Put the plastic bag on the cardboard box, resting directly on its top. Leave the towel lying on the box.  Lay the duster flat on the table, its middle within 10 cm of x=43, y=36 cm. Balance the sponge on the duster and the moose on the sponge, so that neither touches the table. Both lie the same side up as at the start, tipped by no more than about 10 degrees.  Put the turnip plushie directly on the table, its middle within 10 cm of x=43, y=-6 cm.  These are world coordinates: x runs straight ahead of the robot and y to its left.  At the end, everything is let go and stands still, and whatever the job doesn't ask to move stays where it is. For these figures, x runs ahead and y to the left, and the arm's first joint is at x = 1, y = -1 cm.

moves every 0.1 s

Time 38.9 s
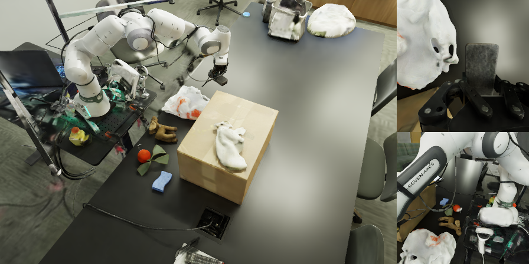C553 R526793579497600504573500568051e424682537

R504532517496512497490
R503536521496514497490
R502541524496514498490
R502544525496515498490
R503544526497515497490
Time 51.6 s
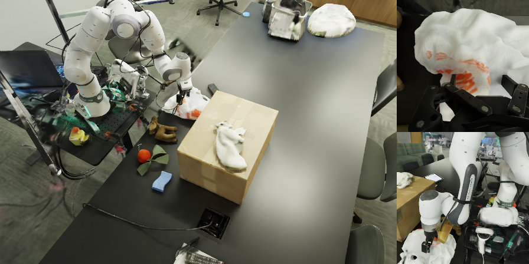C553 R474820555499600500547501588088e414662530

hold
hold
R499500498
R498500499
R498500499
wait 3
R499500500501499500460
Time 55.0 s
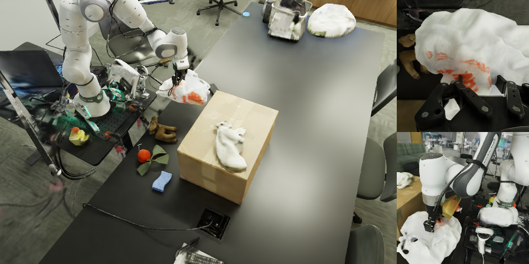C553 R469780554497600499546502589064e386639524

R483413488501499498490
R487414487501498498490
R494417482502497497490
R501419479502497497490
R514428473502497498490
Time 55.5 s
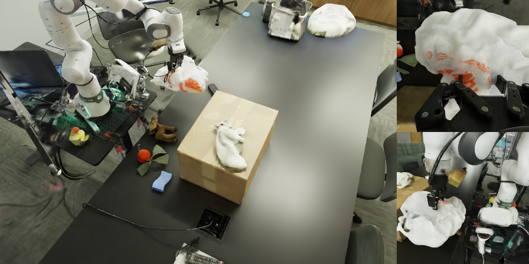C553 R466751547498600498543503590064e365632522

R527436468502497498490
R537454468502497499490
R542470469503498499490
R544481471502498500490
R537490481
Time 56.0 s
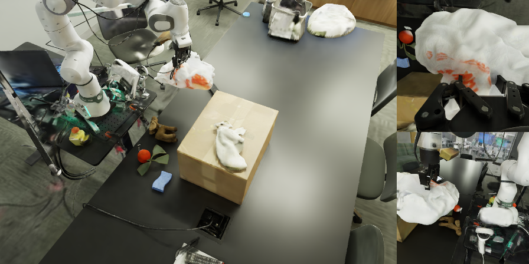C553 R475736534499600499540501592064e362631520

R539495481502498500490
R543498479
R547498474501497499490
R541499478
R542500476
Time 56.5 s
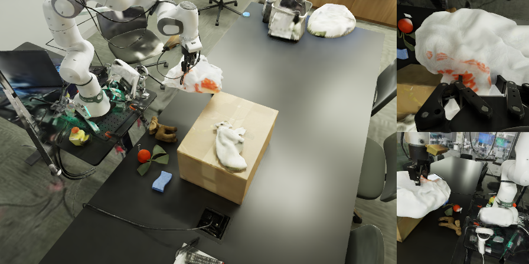C553 R485736527499600501537500593064e371633518

R544501475499498500490
R548502472499497500490
R542502477
R544503475
R545504474499498499490
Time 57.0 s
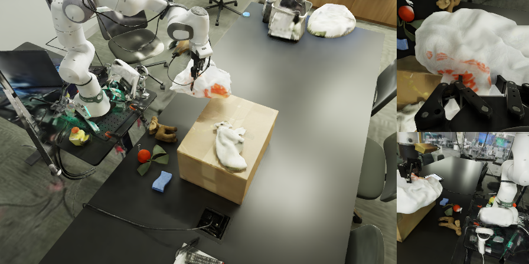C553 R497737518498600501535500594064e382637516

R549504470
R541503475
R543505474
R544506474499498499490
R548507471
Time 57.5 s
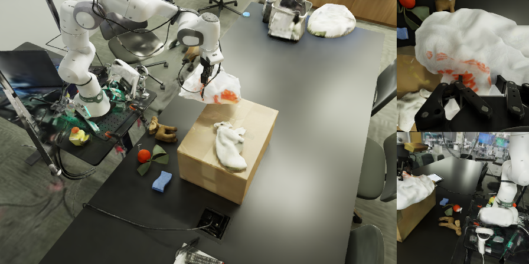C553 R509739509499600502533499594064e393642513

R542506475
R543510474
R542512475
R542513476
R534511482
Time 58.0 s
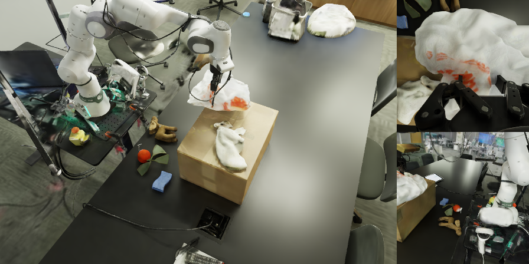C553 R520742500499600502532498595064e403649510

R528514487
R523516491
R519517492
R516513493
R514512494497500499490
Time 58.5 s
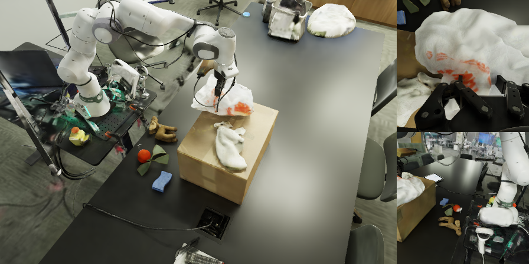C553 R524748498498600503532498595064e408654508

R513510495497500499490
R512510496497500498490
R512511497497500498490
R512511497497500498490
R512512497497500497490
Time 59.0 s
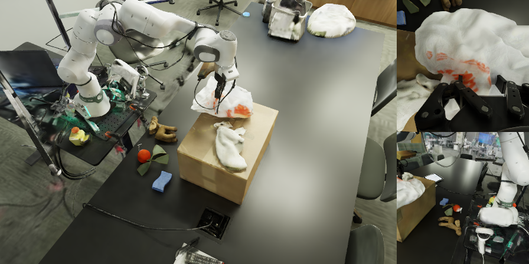C553 R524751497496600502532499595064e409655508

R513510497497500497490
R513507497497500496490
R513505497497500496490
R513504497497500496490
R513504497497500496490
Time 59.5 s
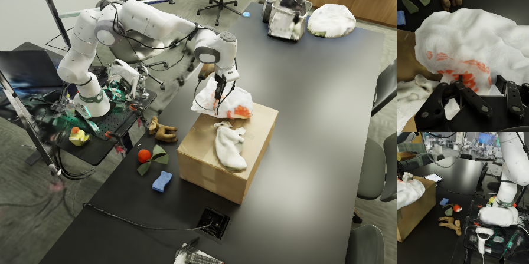C553 R524752497496600502532499595064e410656508

R513504497497500496490
R510503498498500497490
R507502499
R504500500
R503499500
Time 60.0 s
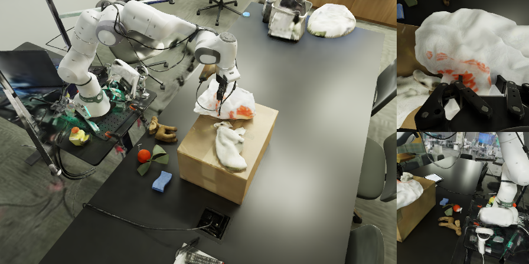C553 R527753497499600500531500595064e410657509

hold
hold
hold
hold
hold
hold
